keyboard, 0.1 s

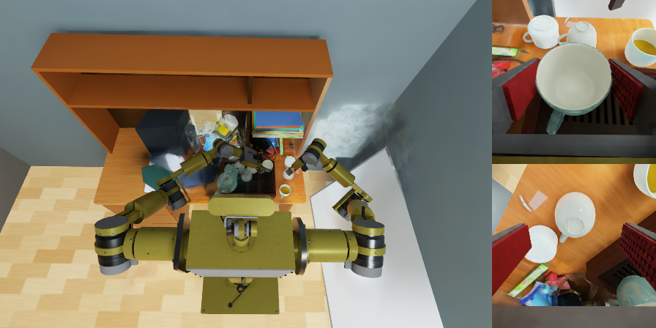R 292 1250 629, -13 98 14, -75 0 -67, 79. L 152 1244 649, 75 67 4, 4 0 -100, 59. Camera 1349, 2 88 47, 100 -2 0

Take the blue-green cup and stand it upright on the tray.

R> f2 s1 L> d1 x6
